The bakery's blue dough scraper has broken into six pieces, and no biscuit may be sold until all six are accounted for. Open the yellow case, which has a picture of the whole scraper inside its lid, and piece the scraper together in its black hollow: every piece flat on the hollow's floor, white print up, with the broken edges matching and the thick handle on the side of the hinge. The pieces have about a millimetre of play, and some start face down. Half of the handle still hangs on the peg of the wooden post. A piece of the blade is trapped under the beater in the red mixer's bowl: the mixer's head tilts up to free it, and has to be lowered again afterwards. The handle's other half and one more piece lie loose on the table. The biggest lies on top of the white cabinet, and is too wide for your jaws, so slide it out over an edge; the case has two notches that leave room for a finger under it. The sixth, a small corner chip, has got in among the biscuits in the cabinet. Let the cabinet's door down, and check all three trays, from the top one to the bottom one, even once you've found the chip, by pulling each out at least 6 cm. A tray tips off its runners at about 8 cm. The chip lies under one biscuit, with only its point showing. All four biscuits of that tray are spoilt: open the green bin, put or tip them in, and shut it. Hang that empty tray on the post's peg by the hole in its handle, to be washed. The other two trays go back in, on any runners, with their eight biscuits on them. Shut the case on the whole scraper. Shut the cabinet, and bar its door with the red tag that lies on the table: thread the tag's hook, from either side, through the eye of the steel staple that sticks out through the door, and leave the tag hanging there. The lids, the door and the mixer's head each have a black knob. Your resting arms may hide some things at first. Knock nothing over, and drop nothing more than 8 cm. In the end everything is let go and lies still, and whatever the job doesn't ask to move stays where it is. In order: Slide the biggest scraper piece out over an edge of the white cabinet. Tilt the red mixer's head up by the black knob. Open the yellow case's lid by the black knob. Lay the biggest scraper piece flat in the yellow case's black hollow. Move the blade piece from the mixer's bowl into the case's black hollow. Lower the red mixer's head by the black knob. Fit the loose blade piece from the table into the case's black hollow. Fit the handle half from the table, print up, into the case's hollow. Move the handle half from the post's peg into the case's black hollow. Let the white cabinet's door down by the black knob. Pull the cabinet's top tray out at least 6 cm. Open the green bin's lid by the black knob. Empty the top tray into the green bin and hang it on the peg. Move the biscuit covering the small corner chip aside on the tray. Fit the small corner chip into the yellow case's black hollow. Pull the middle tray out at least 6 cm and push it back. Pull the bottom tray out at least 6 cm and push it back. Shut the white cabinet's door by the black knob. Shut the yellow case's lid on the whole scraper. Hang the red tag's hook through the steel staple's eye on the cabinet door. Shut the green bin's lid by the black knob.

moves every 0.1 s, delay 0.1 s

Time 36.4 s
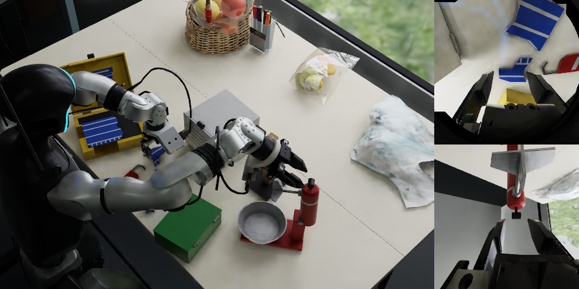C549 R549743433576564485520500598039e482713410 L466796498497600496424495435058e425739500

L497504500
L497504500
L497502501500500500475
L498501501500500500475
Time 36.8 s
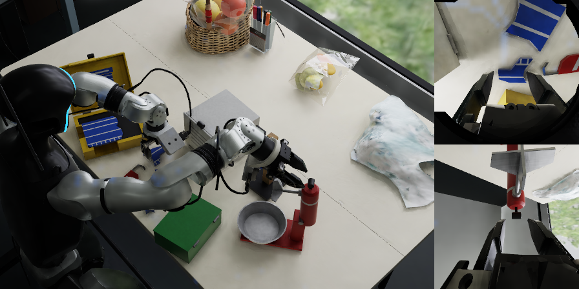C549 R549743433576564485519500598039e482713410 L465797498497600496424495435047e425739500

L499501500500500500486
L500501499500500500489
L500501499500500500489
L500501499500500500489
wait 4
R505503500 L496484500500502500490
R510507499 L493468500500505501490
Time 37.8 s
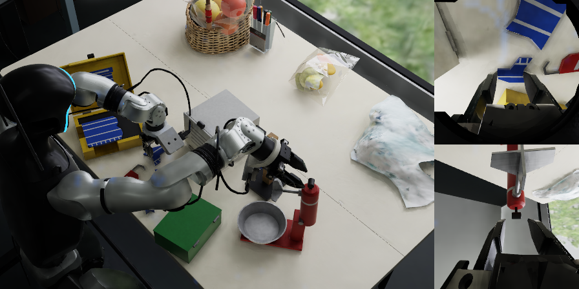C549 R549743433576564485520500598039e482714411 L465796499497600497424496435044e422737502

R512509497 L479460512500515500490
R513508496500500501500 L465462523500523498490
R509505496 L455476534499528499490
R505502496 L455487534499531501490
